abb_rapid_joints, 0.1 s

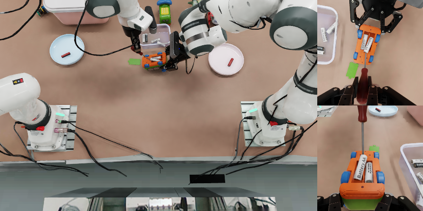R joints 56 21 0 -134 126 152 -154, 283 -32 47, 2 72 -69, 100 -3 0, 61. L joints 25 39 -83 -126 38 123 -3, 287 80 174, -12 -6 -99, -97 -21 13, 23. Camera -242 -14 1030, 28 0 -96, -2 -100 -1
T_ROB_R: MoveAbsJ [55.9,21.3,0.0,-134.4,125.6,151.8,-154.2], vmax, fine, tool0;
T_ROB_R: g_MoveTo 60.9;
T_ROB_L: MoveAbsJ [24.9,39.3,-83.1,-125.5,37.5,122.9,-3.4], vmax, fine, tool0;
T_ROB_L: g_MoveTo 22.8;

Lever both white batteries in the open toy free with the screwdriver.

T_ROB_R: g_MoveTo 21.2;
T_ROB_L: MoveAbsJ [23.1,39.0,-82.7,-123.8,37.1,121.6,-3.7], vmax, fine, tool0;
T_ROB_L: g_MoveTo 0.3;
